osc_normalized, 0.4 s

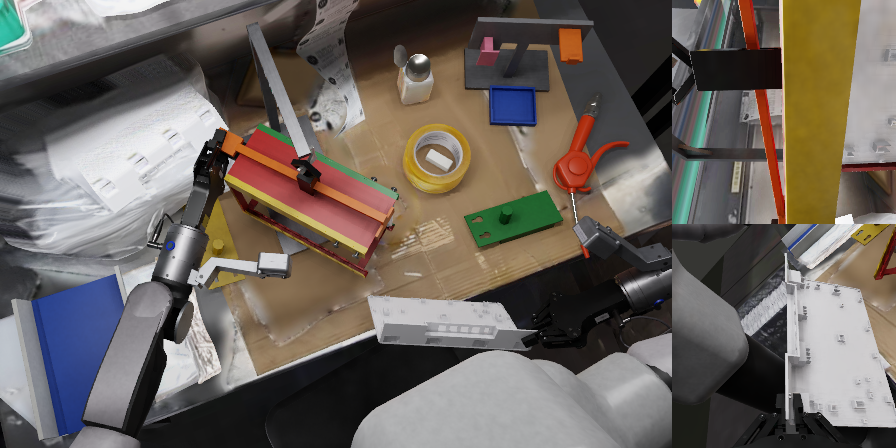R 90 -210 144, 8 92 -38, 70 -32 -64, 7. L 543 34 186, 71 -71 0, -4 -3 -100, 20. Camera 135 75 1077, 24 -13 -96, -49 -87 0

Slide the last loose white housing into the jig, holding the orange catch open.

[-0.001, 0.007, 0.085, 0.202, 0.327, -0.218, 1.00, 0.010, -0.002, 0.015, -0.003, -0.005, -0.004, 1.00]
